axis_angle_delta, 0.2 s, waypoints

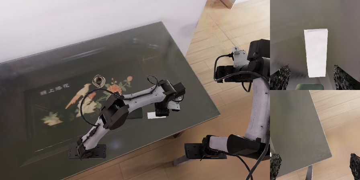R 273 -352 309, 48 1 -88, 1 -100 -1, 94. L 208 -80 59, 1 1 -100, -100 -5 -1, 61. Camera -127 43 932, 47 1 -88, 0 -100 -2

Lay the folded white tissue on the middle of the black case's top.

right position: 0.0 0.0 0.0
left position: -0.4 0.1 0.0; rotation: 0.43 0.90 0.10 1.0; gripper: 6.2
